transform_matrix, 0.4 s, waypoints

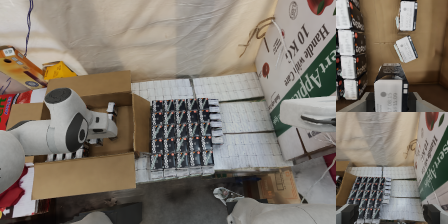R 237 -271 560, 55 0 -83, 0 -100 0, 78. L 335 285 138, -17 -1 -99, 0 -100 1, 32. Camera 111 12 859, 40 -3 -91, -9 -100 0
right matrix: 0.834 -0.002 0.552 0.237 -0.003 -1.000 0.001 -0.271 0.552 -0.002 -0.834 0.560; gripper: 0.078
left matrix: 0.986 0.002 -0.168 0.335 0.000 -1.000 -0.012 0.285 -0.168 0.012 -0.986 0.138; gripper: 0.032

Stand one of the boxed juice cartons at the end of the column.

right matrix: 0.834 -0.002 0.551 0.237 -0.002 -1.000 0.000 -0.271 0.551 -0.001 -0.834 0.560
left matrix: 0.971 -0.205 -0.120 0.320 -0.206 -0.978 0.005 0.255 -0.118 0.019 -0.993 0.208; gripper: 0.028
